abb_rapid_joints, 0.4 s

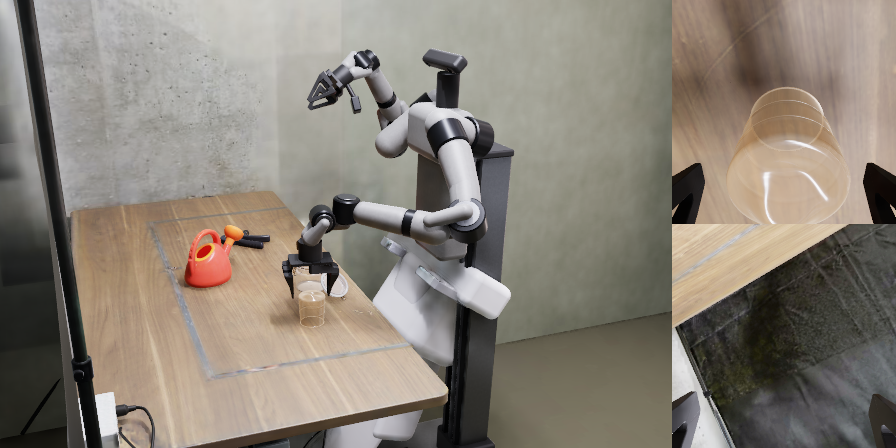R joints 42 71 127 -139 29 -39 -89, 274 -259 457, 81 0 -59, 30 86 41, 89. L joints -19 50 -34 -127 -47 34 -94, 428 165 78, 0 -1 -100, -98 19 0, 84. Camera 940 1687 839, -33 -88 -34, -93 36 0
T_ROB_R: MoveAbsJ [42.4,71.4,127.1,-138.8,29.1,-38.8,-88.7], vmax, fine, tool0;
T_ROB_R: g_MoveTo 88.9;
T_ROB_L: MoveAbsJ [-18.8,50.2,-33.8,-126.6,-46.6,34.4,-94.1], vmax, fine, tool0;
T_ROB_L: g_MoveTo 84.2;

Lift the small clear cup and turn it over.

T_ROB_L: MoveAbsJ [-20.7,51.0,-37.3,-123.8,-44.3,34.8,-90.0], vmax, fine, tool0;
T_ROB_L: g_MoveTo 75.8;
